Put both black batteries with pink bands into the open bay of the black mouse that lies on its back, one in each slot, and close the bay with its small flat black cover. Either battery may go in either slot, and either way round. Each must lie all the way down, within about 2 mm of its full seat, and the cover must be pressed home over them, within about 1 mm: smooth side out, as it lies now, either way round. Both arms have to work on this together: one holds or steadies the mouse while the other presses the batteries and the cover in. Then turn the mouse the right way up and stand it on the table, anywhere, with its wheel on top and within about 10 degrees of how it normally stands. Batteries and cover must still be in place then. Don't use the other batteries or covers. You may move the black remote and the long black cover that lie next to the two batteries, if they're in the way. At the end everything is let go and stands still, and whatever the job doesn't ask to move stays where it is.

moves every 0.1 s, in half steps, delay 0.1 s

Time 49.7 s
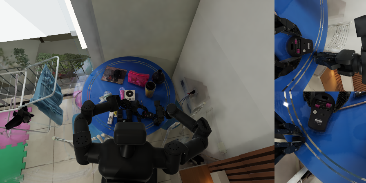C560 R550846371500600499600500508021e603756321 L529841389582554479474502403066e420763355

R497434510
R474438530504506502490
R457452543504512504490
R434472553503522508490e469494544
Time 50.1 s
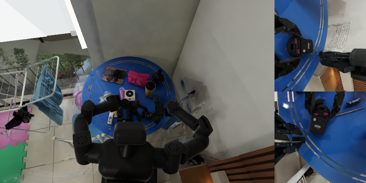C560 R546836374500600500600500505021e603753323 L529841389582554479474502403066e420763355

R426488564503530508490e461498547
R426496564503532508490
R426500560503532508490
R447508542502524506490
